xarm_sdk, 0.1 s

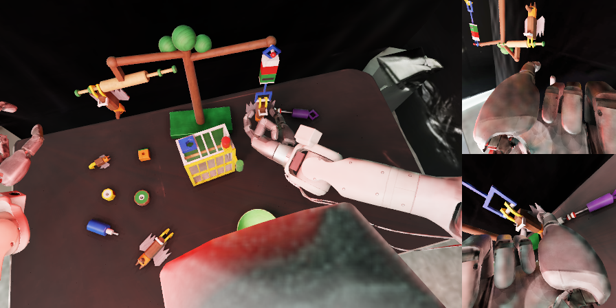R 536 -149 139, 99 -16 0, -16 -99 0, 42, tips -47 -71 200, -43 -119 199, -23 -78 100, -3 -80 92, 15 -86 82. L 543 345 322, 74 -55 -38, 66 54 51, 42, tips -46 77 196, -45 127 197, -19 78 98, 0 79 93, 19 85 82. Camera 190 34 806, 35 -10 -93, -27 -96 0
right.set_servo_cartesian([535.8, -149.4, 139.1, 177.1, -89.8, -6.5])
right.set_gripper_position(372)
right.move_thumb(-47.3, -71.5, 199.7)
right.move_index(-42.6, -119.5, 199.0)
right.move_middle(-22.8, -78.1, 100.2)
right.move_ring(-2.8, -80.0, 92.2)
right.move_little(15.1, -86.1, 81.6)
left.set_servo_cartesian([543.5, 345.5, 321.7, 126.4, 50.2, 83.1])
left.set_gripper_position(369)
left.move_thumb(-46.0, 76.6, 196.0)
left.move_index(-44.9, 126.8, 197.5)
left.move_middle(-19.0, 78.3, 98.3)
left.move_ring(0.5, 79.3, 92.5)
left.move_little(19.0, 85.3, 81.7)

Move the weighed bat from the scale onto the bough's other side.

right.set_servo_cartesian([542.3, -149.2, 140.2, 241.3, -89.8, -70.5])
right.set_gripper_position(391)
right.move_thumb(-47.2, -71.7, 199.6)
right.move_index(-42.4, -119.2, 198.9)
left.set_servo_cartesian([543.5, 345.6, 321.7, 126.4, 50.4, 83.1])
left.set_gripper_position(386)
left.move_thumb(-45.8, 77.0, 195.9)
